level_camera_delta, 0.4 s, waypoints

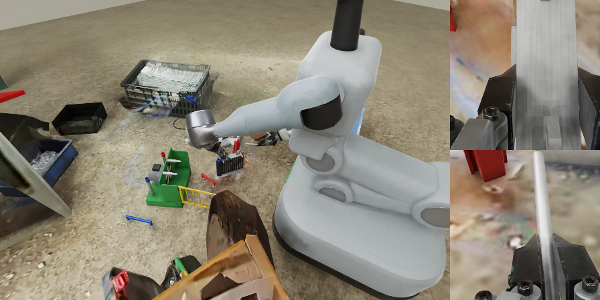R 201 1026 1059, -81 58 13, 15 0 99, 8. L 24 982 900, 53 82 21, 37 0 -93, 29. Camera 1090, 0 71 70, 100 0 0

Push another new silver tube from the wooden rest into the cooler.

R496500433500454500493 L500500500500500500471
